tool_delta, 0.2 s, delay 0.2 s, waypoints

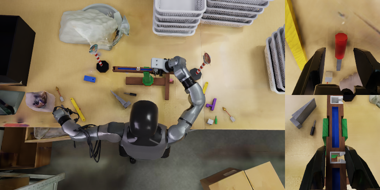R 55 1106 375, -66 75 4, 6 0 100, 24. L -452 1321 176, -14 97 18, -82 -1 -58, 40. Camera 1340, 0 98 22, 100 0 0

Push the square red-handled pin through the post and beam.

R499500501499499499476 L504502507500501498499
